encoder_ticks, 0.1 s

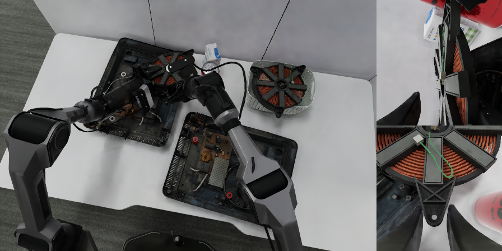R joints 37 143 -134 0 56 -6, 486 61 110, 39 33 -86, 67 -74 2, 22. L joints 0 128 -65 43 -51 49, 522 158 97, 78 -58 -25, -39 -13 -91, 46. Camera 98 -27 859, 34 7 -94, 20 -98 0
2468,3678,522,2049,2683,1980,22,2042,3507,1313,2540,1468,2607,46

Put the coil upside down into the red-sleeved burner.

2469,3679,505,2047,2674,1975,8,2044,3496,1316,2542,1469,2604,18
